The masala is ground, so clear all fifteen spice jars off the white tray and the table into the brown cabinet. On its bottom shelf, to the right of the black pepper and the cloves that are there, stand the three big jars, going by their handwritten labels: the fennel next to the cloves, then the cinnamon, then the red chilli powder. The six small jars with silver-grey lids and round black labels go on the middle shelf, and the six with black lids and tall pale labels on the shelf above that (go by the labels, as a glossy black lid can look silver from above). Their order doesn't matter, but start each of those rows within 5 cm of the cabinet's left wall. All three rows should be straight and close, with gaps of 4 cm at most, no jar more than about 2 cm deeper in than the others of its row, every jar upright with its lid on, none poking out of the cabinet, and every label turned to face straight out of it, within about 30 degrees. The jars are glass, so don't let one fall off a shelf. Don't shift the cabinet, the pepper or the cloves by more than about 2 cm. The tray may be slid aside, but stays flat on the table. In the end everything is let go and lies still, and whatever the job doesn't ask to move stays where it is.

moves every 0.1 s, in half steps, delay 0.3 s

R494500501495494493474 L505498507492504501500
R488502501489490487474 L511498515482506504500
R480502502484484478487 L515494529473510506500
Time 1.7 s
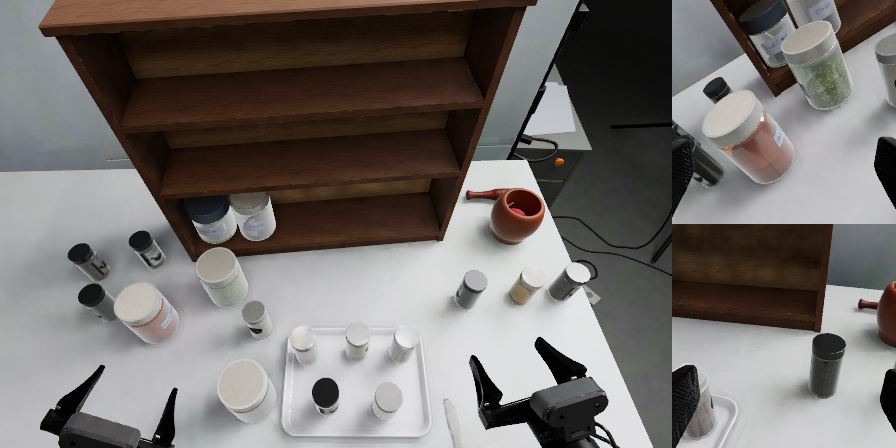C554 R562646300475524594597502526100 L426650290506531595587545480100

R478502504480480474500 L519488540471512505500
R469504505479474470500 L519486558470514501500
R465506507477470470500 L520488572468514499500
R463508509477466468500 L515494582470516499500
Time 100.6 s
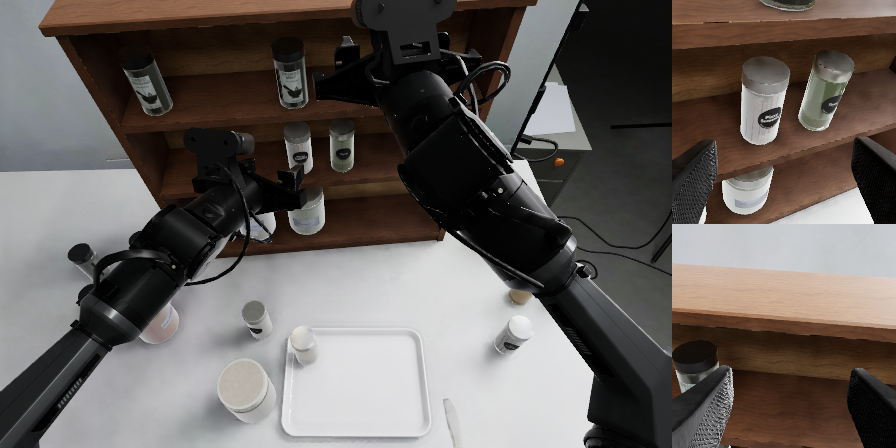C554 R512559359482514597598498519063 L478606356535537586594485468074

L579536469499524490500
L579540469497524492500
L577540469497522492500
L577540469499522492500
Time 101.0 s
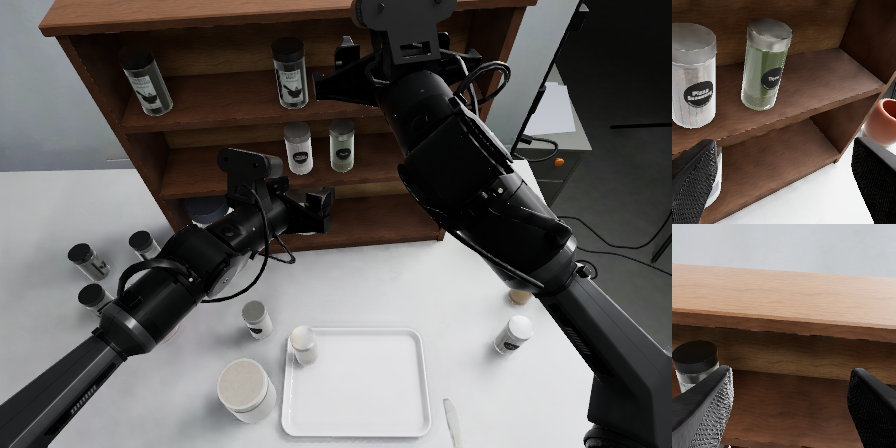C554 R512559359482514597598498519063 L491613350550536578586479454074

L575540469501520492500
L573540468501518492500
L573540470501516492500
L573540470503516492500
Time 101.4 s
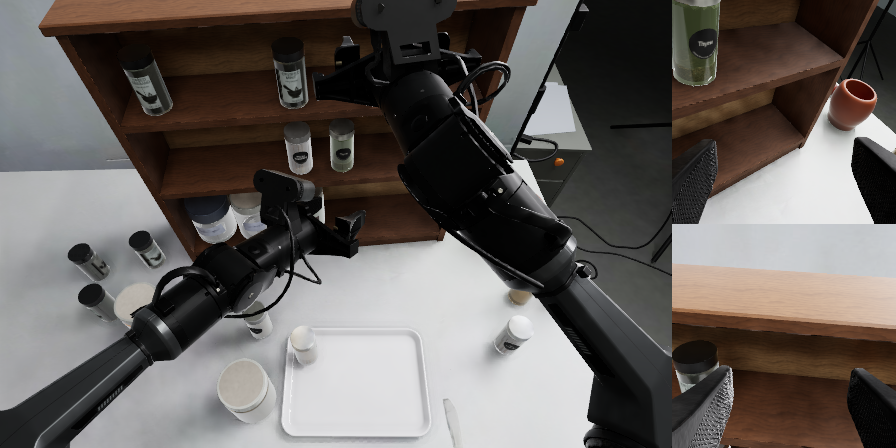C554 R512559359482514597598498519063 L501619346560536572580476446074

L573540470503516494500
L571540470505514494500
L571540470505512494500
L569540470507510495500
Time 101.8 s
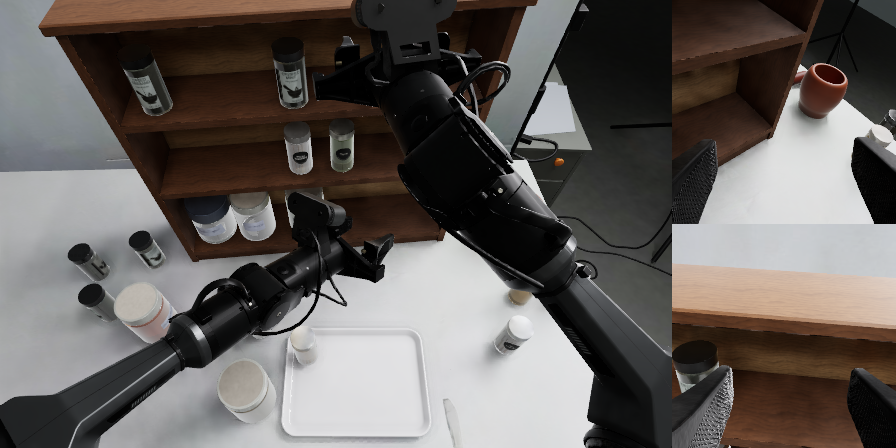C554 R512559359482514597598498519063 L514628341568534565573473437074

L569540470506508497500
L569540472508508497500
L567540472508506499500
L567538472510506497500
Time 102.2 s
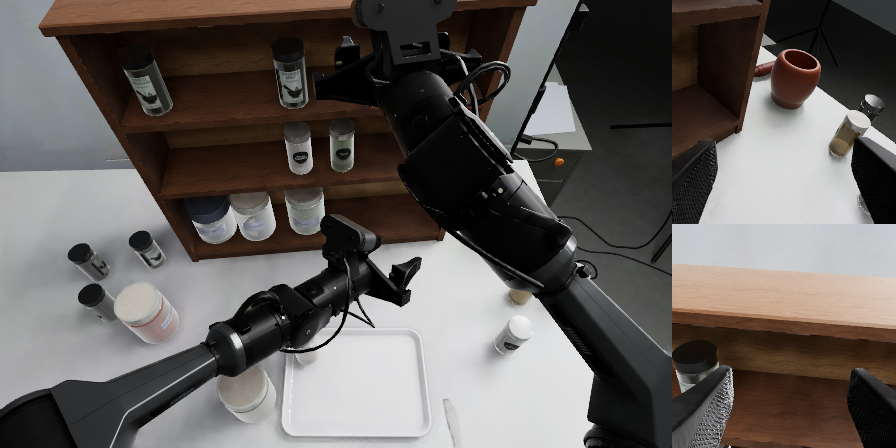C554 R512559359482514597598498519063 L526636336573532560568473431074

L567536472510504497500
L569532474512502497500
L571526474514502497500
L571524474514500495500
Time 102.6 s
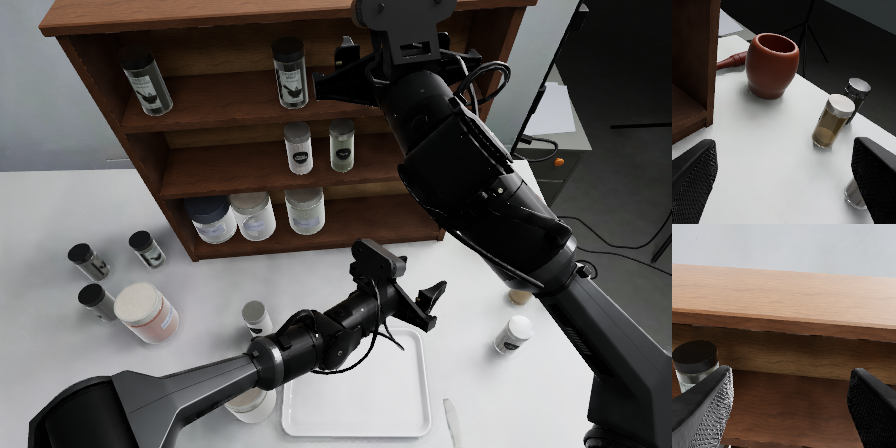C554 R512559359482514597598498519063 L535644331576531558565476428074

L569522474516498495500
L569524474516496495500
L567524472516496495500
L565526470518494496500
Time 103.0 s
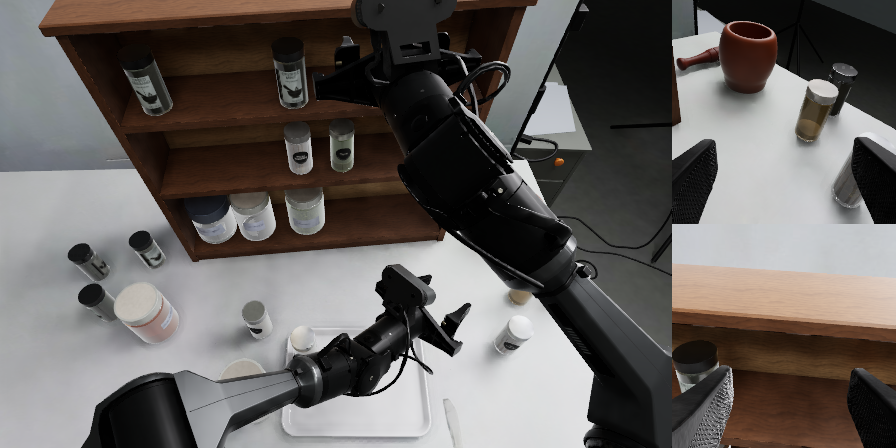C554 R512559359482514597598498519063 L547653326577527557563481424074

L563526467518492496500
L561526465520488496500
L557526465518486496500
L538512477514488497500
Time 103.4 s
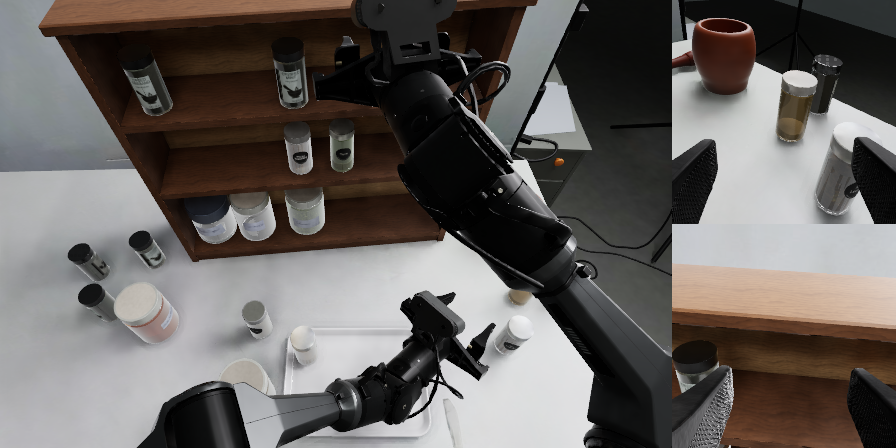C554 R512559359482514597598498519063 L557660321577523560563487424074

L528510480512488497500
L526508482512486497500
L526510480512486495500
L522508482508490497500
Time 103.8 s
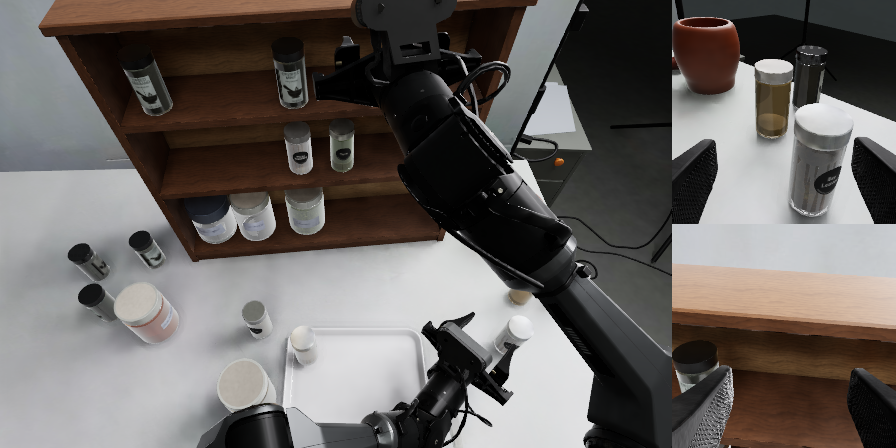C554 R512559359482514597598498519063 L566667315574516566567495426074

L515506485506490497500
L513502491506490497500
L511500491506490497500
L511500491504492496500
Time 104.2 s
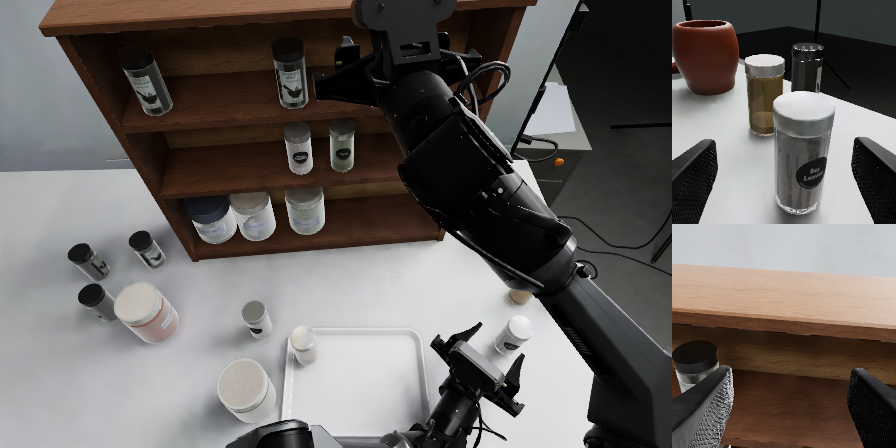C554 R512559359482514597598498519063 L570671312570512570571498430074

L511500489504492498500
L509498493504494498500
L509498495502494498500
L510498499502494496500
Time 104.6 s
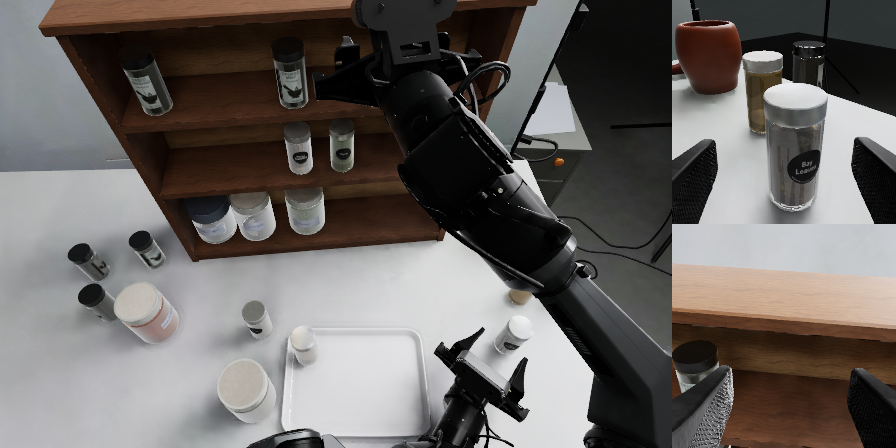C554 R512559359482514597598498519063 L572673311567510573574500432074

L508494499
L504492498
L502490496
L502488496
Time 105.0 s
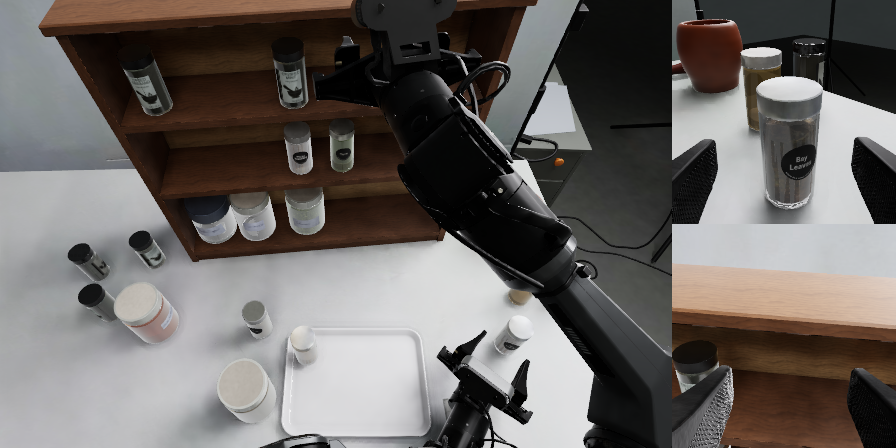C554 R512559359482514597598498519063 L573675310566509575575501434074

L504488496
L504490496
L502492498
L500494498
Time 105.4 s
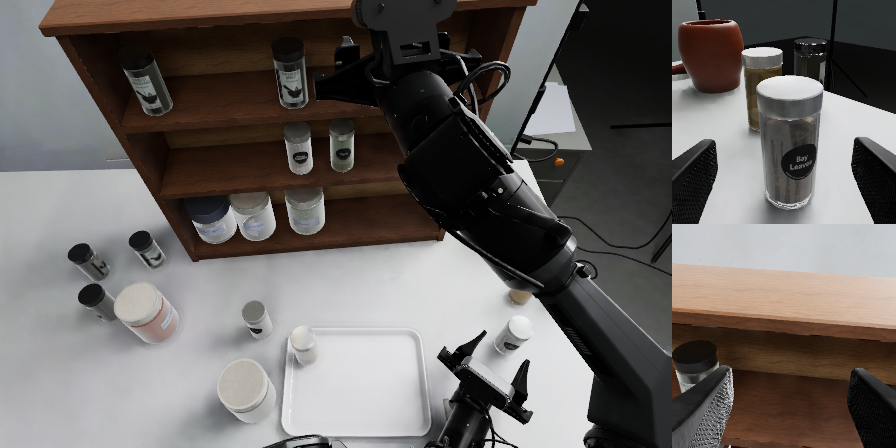C554 R512559359482514597598498519063 L573675310565508576576501435074

L500498500
hold
R516510501496502500511 L511508513
R530520503490504501511 L522518524
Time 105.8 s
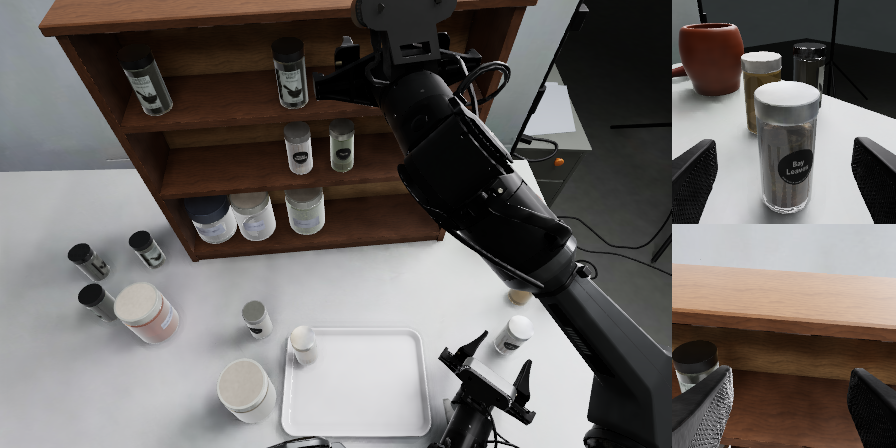C554 R512559359482514597598498519063 L573674310565508576576500435074

R548534504484508503506 L529526533
R564540502478512502500 L529532537
R575546497476514502500 L523530538
R577552495472514501500 L521524536
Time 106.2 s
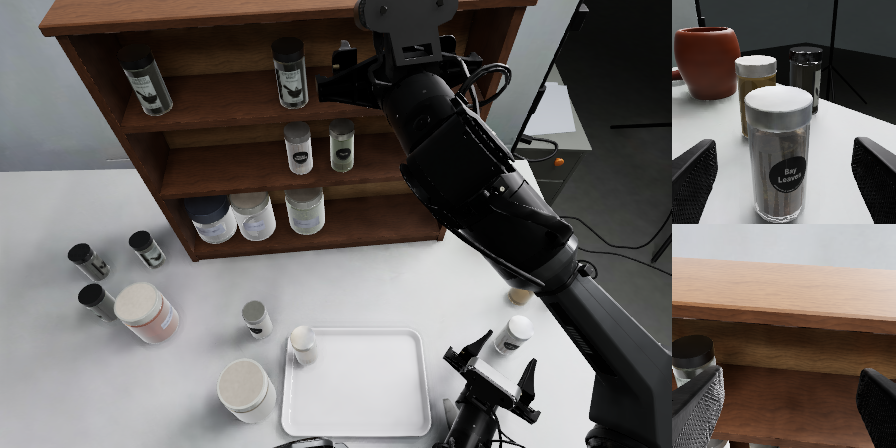C554 R513560359482516597598499518073 L575674310565506576576500435074

R575556491472514503500 L519518530
R571560490472514503500 L516514527
R569562488470514503500 L512512523498502502486
R568564486470514501500 L510512521498502502486
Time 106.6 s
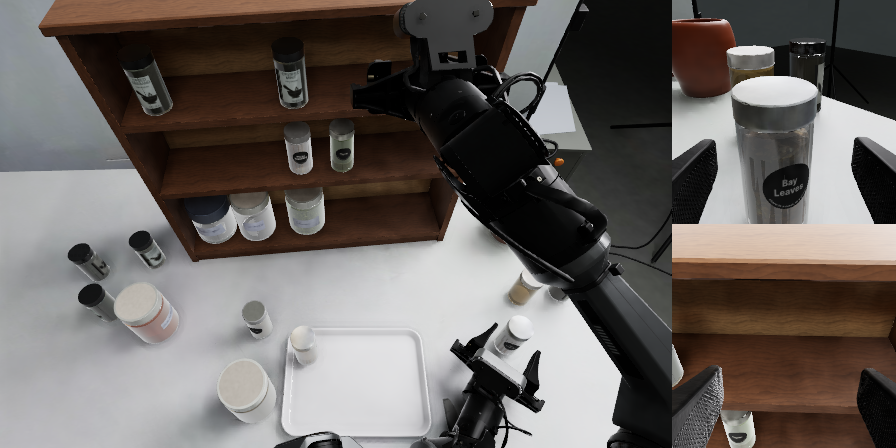C554 R524569359489530595599503511074 L580678316565506576576500435074

R564566486470512501500 L507510515498502502487
R562568485472512501500 L503510510498502504493
R558570485472512503500 L499508508498502502492
R558570485472512503500 L499508508498502502494
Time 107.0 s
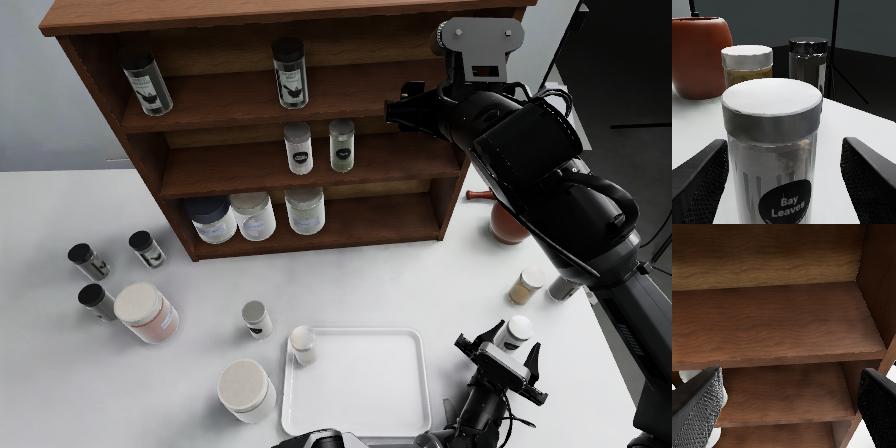C554 R534579358496545589600505502074 L583679318565506576576500435060

R555570487472512503500 L499508508496502502460
R555572487472512503500 L501506508498502502460
R553572487474512504500 L501504506498502502460
R553572487474512504500 L502504504498502502460
